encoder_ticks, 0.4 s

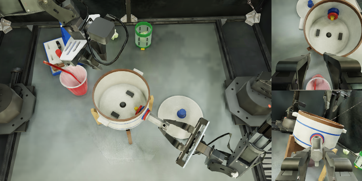R joints 54 21 39 -92 89 -48, -128 -103 157, 56 83 0, 79 -53 32, 22. L joints 10 -9 7 -15 70 40, 29 76 265, -19 -43 -88, -91 41 0, 24. Camera -317 -14 778, 44 -1 -90, -3 -100 0
2659,2288,2489,997,3062,1501,22,2163,1950,2130,1872,2841,2501,24

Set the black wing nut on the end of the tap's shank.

2659,2288,2489,997,3062,1501,0,2247,1896,2185,1882,2861,2517,24
